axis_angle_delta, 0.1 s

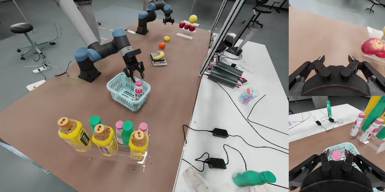R 507 -577 237, 63 -31 -71, -44 -90 -1, 56. L 319 694 132, 4 65 -76, 97 16 18, 85. Camera 755 -1085 759, -23 59 -78, 90 43 7

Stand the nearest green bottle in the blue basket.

right position: 0.5 -1.5 0.4; rotation: -0.02 0.02 -1.00 2.0; gripper: 5.6
left position: 0.0 0.0 0.0; gripper: 8.5
